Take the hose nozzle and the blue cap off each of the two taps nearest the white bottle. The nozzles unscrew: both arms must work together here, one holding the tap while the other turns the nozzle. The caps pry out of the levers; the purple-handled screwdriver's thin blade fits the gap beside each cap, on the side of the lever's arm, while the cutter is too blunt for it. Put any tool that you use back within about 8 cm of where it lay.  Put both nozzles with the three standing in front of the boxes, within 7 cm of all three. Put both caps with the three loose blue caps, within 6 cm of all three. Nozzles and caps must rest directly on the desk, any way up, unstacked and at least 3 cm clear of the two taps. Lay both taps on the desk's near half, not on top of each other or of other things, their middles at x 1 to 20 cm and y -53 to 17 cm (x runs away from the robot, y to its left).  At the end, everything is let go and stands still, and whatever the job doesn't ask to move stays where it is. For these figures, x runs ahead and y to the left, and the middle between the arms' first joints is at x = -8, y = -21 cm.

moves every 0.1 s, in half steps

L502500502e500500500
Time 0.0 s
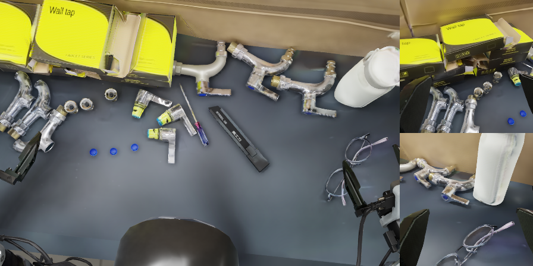C582 R570711280468523592595507531082e546702209 L433692286543527586590497456082e440703224

L506496506502504504500e498498504
L515492513504508508500e494498508
L523488523507514512500e491496512
L531484529509518518500e487494517
L542482534511522520500e485492519
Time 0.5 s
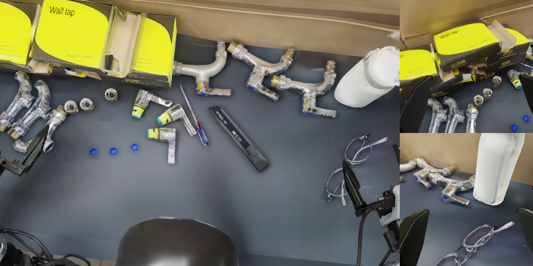C582 R570711280468523592595507531082e546702209 L437690290548527583586506449082e438703227

L552478538513526523500e485490523
L562476539515530525500e483488527
L572474539519532527500e481486529
L582474536521534527500e481484529
L592472534523538529500e479480533
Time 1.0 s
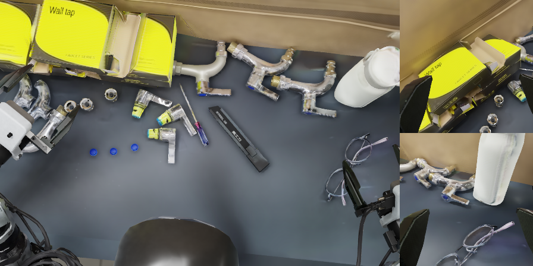C582 R570711280468523592595507531082e546702209 L451685299561527575569529434082e435700232

L597474528523540529500e480478535
L603478519525542529500e480476535
L607484511525542527500e481474533
L610488501525544525500e481470533
L610496491523544523500e481468533
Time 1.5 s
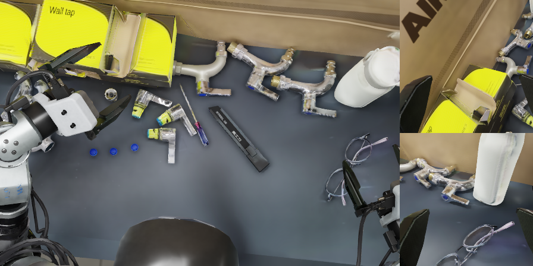C582 R570711280468523592595507531082e546702209 L473681302576530558536555425082e430694240

L607504479521544521500e481466531
L601512470519544517500e483464529
L592518462517544515500e483462527
L582524456513542511500e485462525
L570530451508538510500e485460521
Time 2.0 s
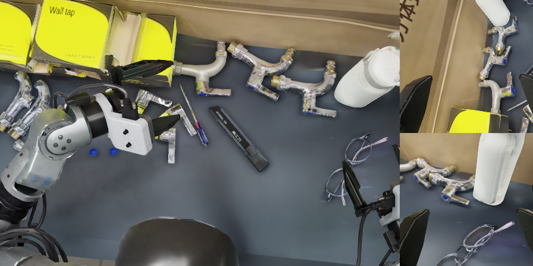C582 R570711280468523592595507531082e546702209 L492685295586535536503568427082e426686246

L558536447504534508500e485460517
L546538446500530506500e485458515
L534540446496526502500e486458511
L520540449492522500500e486458507
L508538452490516500500e488460505
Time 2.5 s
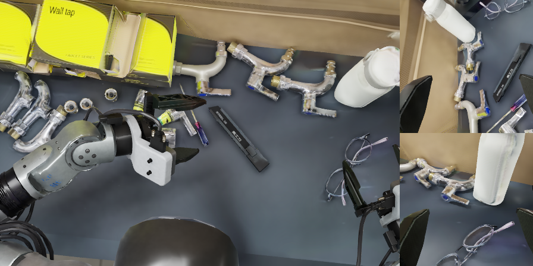C582 R570711280468523592595507531082e546702209 L500695284590541517483567427082e423676249

L498534456488512499500e488460501
L490530462486506497500e490462498
L485524467486502495500e490464496
L481520473484498495500e492466494
L477516479484494495500e492468492
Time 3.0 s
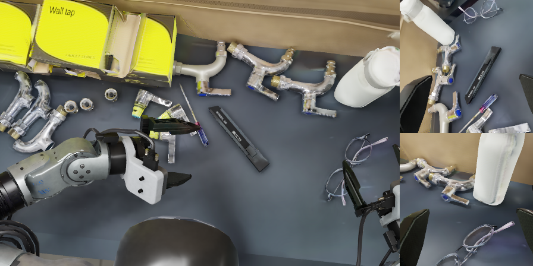C582 R570711280468523592595507531082e546702209 L497702276590542509481558421082e420668248

L473512485486490493500e494470490
L471510489486488493500e493472488
L474506493488486493500e496476490
L474502497488486495500e496478490
L476500501490486494500e495480488
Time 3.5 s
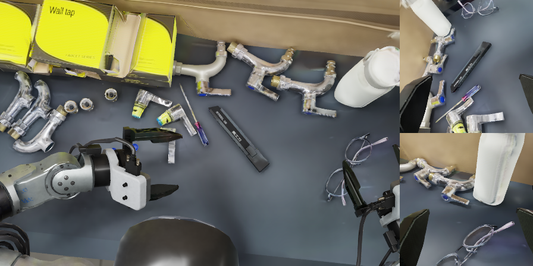C582 R570711280468523592595507531082e546702209 L491705273591540512489550414082e419663246

L478498503492486494500e498484490
L482496505496488496500e498486492
L486494507498490496500e498488494
L492494506500494496500e500494496
L496494506e500496498
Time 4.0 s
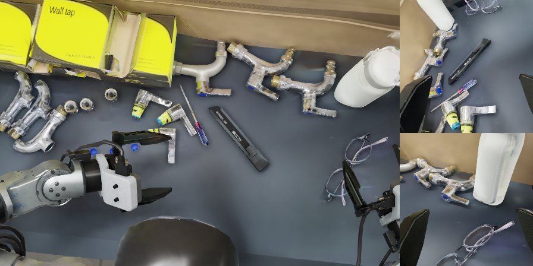C582 R570711280468523592595507531082e546702209 L488705272591538516496547412082e419660245

L496494508
L496496508
L498494508
L498494508
L500494506
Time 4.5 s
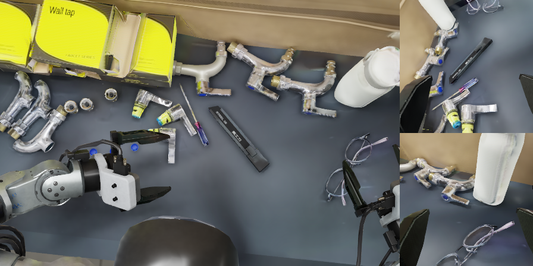C582 R570711280468523592595507531082e546702209 L488705272591538517497547412082e419660245

L500496504
L500496504
hold
R500496504500500498500e504498500
R501488512504498494500e512496497
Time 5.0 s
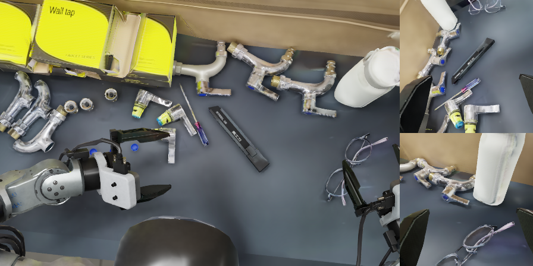C582 R570711280468524592595506531082e547701209 L488705273591538518497548412082e419660245

R499474524507494486500e528488497
R494460534511488481500e540482494
R484452543513486479500e552474494
R470450547513484479500e558466493
R458456548511482481500e562456493
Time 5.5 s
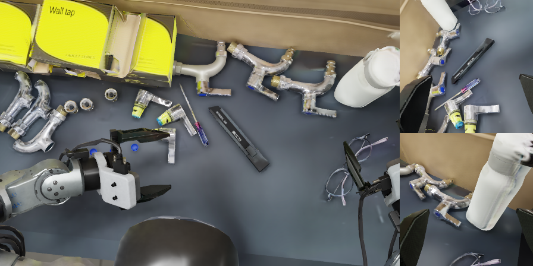C582 R567702289464523590591488539082e557696208 L488705273591538517497548412082e419660245

R448466542507482486500e564448497
R443482535502484490500e562442499
R441500525496486496500e556438502
R448516512488492499500e550434506
R460532500482498501500e544432508
